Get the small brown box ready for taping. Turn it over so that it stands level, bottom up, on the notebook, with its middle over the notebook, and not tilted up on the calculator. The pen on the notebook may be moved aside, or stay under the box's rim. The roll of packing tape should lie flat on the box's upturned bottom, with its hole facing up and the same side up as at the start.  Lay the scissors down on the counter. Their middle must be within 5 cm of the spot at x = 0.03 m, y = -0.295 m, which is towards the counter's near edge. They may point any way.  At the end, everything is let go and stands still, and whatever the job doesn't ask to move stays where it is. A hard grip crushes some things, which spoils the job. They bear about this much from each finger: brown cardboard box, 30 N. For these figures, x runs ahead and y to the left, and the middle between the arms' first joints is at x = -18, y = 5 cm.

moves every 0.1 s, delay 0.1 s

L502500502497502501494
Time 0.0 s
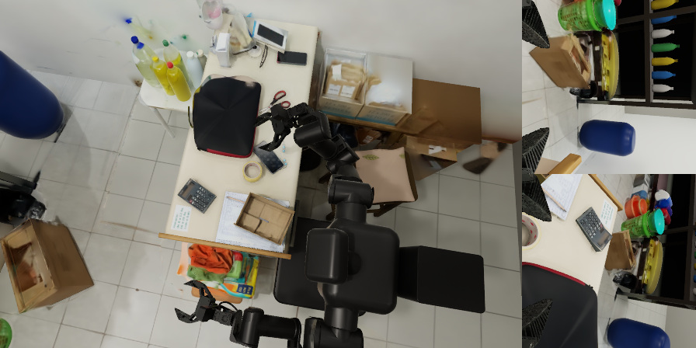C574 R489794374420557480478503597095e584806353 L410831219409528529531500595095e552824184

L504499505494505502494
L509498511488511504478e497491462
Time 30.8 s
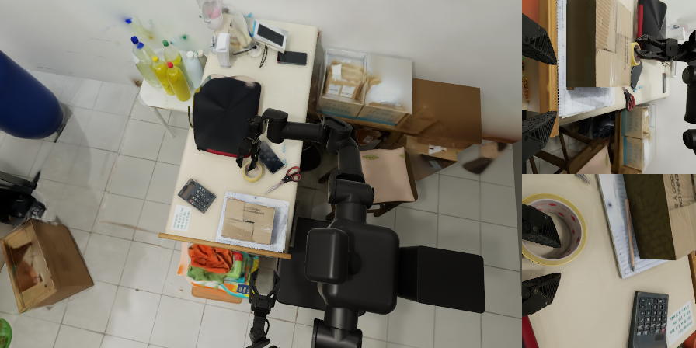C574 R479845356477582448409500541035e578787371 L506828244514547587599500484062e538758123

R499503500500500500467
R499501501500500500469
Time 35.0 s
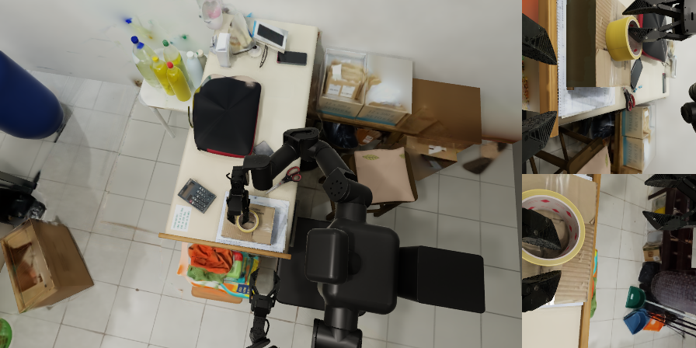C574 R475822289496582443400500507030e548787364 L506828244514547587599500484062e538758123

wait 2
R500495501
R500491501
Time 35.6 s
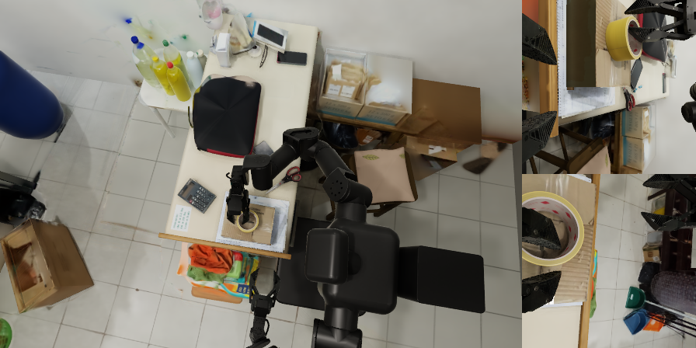C574 R475821289496582443400500507030e547787364 L506828244514547587599500484062e538758123

R499469523500501501507
R500470532
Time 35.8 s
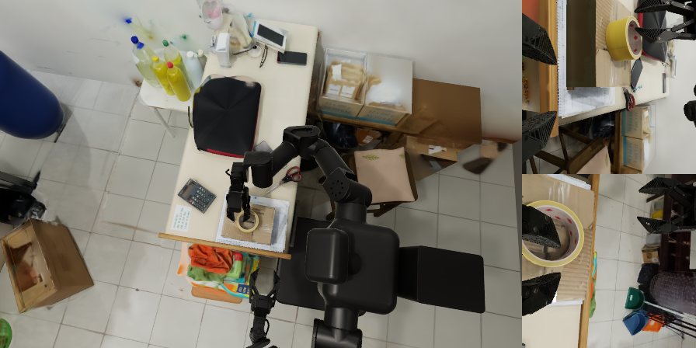C574 R476814292497582442400501507035e547784366 L506828244514547587599500484062e538758123

R500475541e517473521
R501478544e520471522
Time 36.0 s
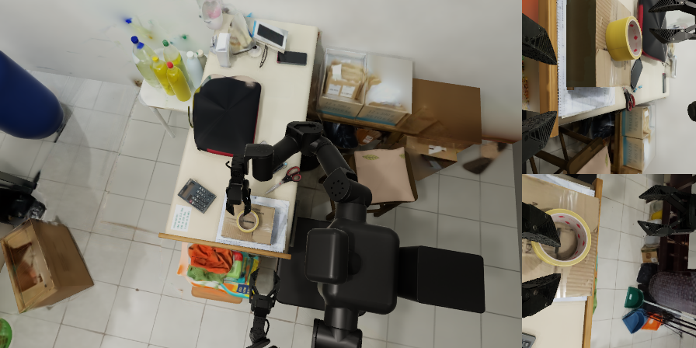C574 R476810297497581442400501507038e548782368 L506828244514547587599500484062e538758123

R500485538
R500490525
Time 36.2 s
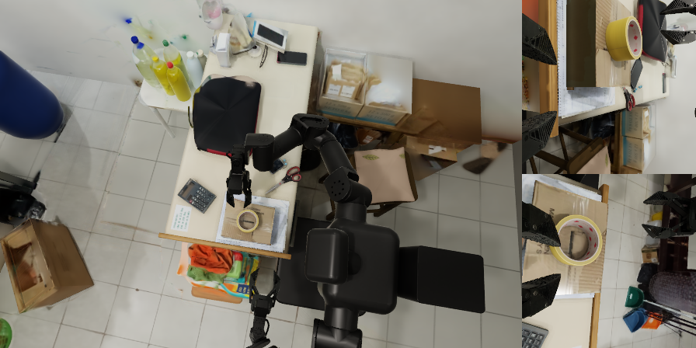C574 R477806304497581442400501506038e552776372 L506828244514547587599500484062e538758123

R501496511
R500498505e503494503
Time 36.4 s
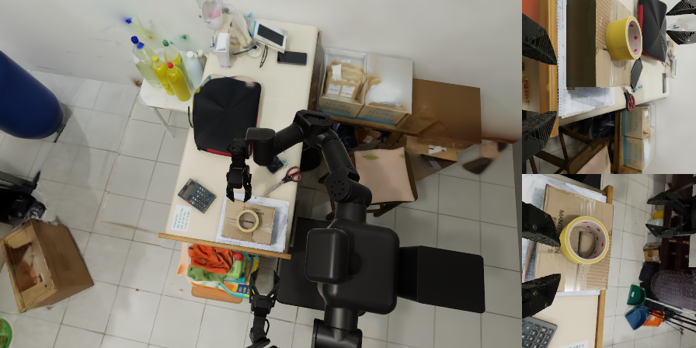C574 R477803310496582442400500508038e554773374 L506828244514547587599500484062e538758123

Re501495502
hold
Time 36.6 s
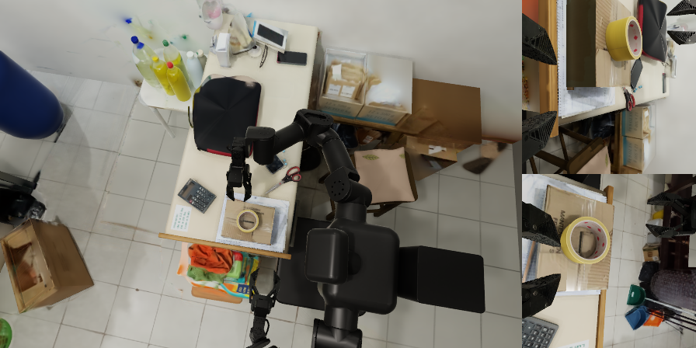C574 R477803310496581442400500508038e555773374 L506828244514547587599500484062e538758123

hold
hold
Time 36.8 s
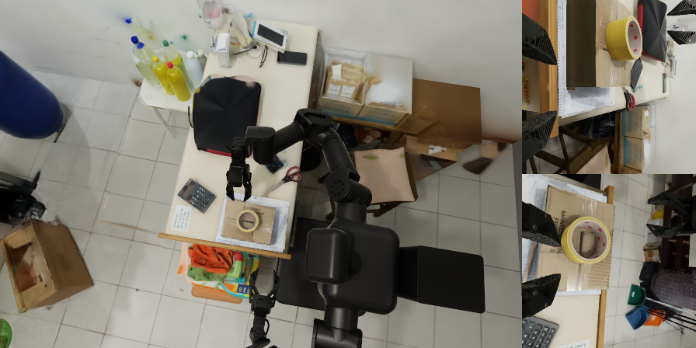C574 R477803311496582442400500508038e555772375 L506828244514547587599500484062e538758123

hold
hold
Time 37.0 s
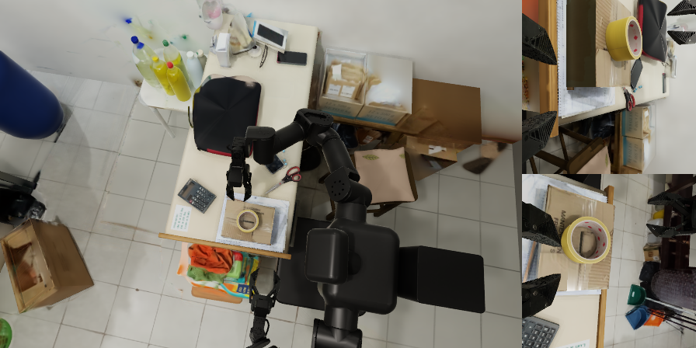C574 R477803311496582442400500508038e555772375 L506828244514547587599500484062e538758123

hold
hold
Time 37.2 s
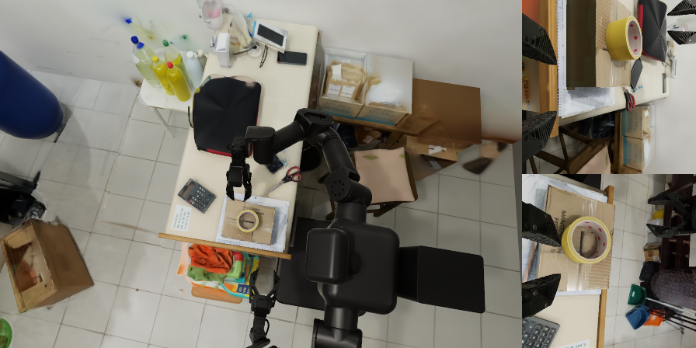C574 R477803311496582442400500508038e555772375 L506828244514547587599500484062e538758123

hold
hold
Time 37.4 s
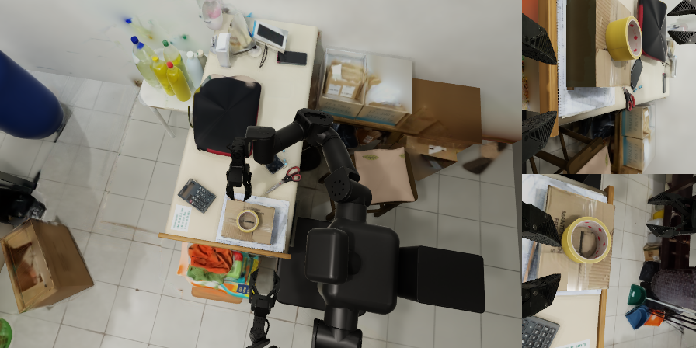C574 R477803311496582442400500508038e555772375 L506828244514547587599500484062e538758123

hold
hold
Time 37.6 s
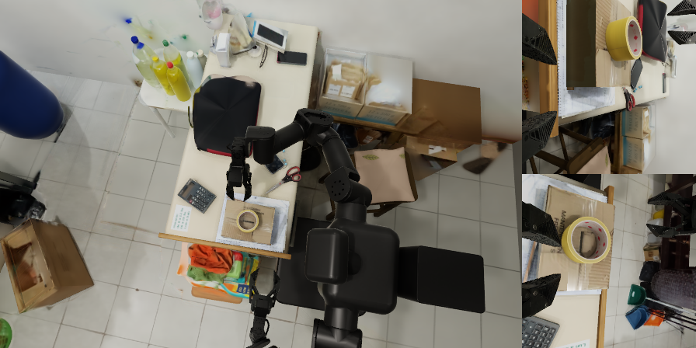C574 R477803311496582442400500508038e555772375 L506828244514547587599500484062e538758123

hold
hold
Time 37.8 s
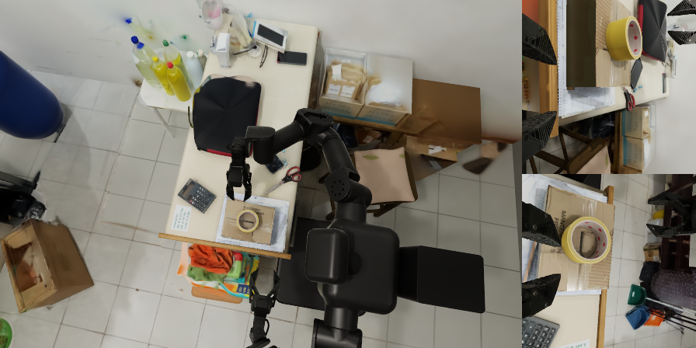C574 R477803311496582442400500508038e555772375 L506828244514547587599500484062e538758123

done
